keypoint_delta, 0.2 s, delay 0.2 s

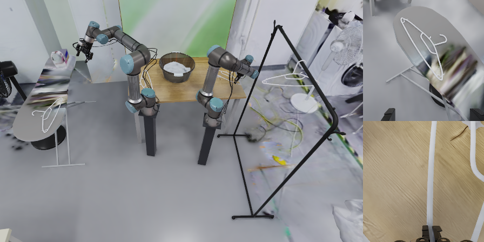R 637 1432 1773, -15 98 11, 58 -1 82, 7. L -741 1146 1603, -46 85 -26, -81 -28 51, 87. Camera 1539, 5 76 65, 100 -7 0

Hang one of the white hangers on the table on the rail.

R500407348531504494531504474 L500500500
